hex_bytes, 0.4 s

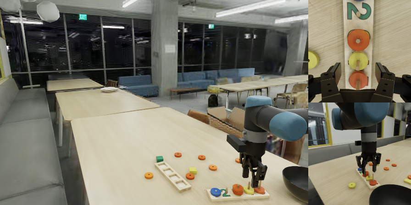R 342 443 648, 0 100 0, -8 0 100, 52. Camera 509, 0 23 97, 100 1 0

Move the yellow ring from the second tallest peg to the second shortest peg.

8008088FC800800808644
